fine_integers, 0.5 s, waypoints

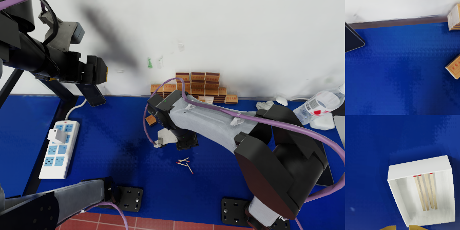R 210 -16 41, 4 -23 -97, 97 23 -2, 3. L 278 270 303, 47 -2 -88, -3 -100 0, 93. Camera 19 -5 628, 44 9 -89, 11 -99 -5
21009,-1583,4095,18296,23225,-2422,288,27751,26982,30282,30383,-373,7550,9282

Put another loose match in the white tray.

16096,-1391,5628,26814,16951,-475,200,27736,26971,30288,30379,-374,7549,9297
